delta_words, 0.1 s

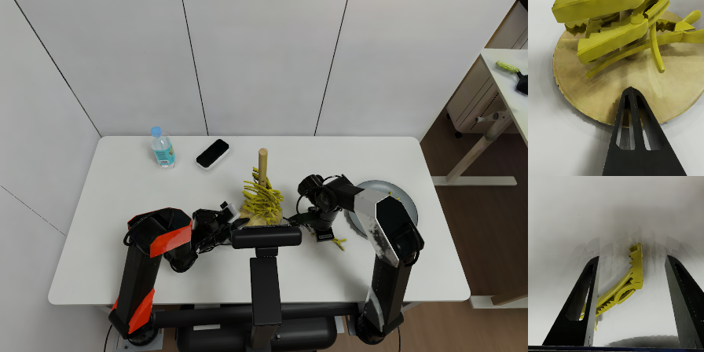R 184 932 396, -5 100 -2, -18 1 98, 45. L -36 938 435, 75 37 55, 58 2 -81, 0. Camera 953, 2 84 54, 100 -2 0

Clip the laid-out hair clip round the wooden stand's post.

R right 24 up 23 near 3 cw 5 tipleft 10 open 1 L left 6 down 19 near 6 tipnear 3 tipleft 3
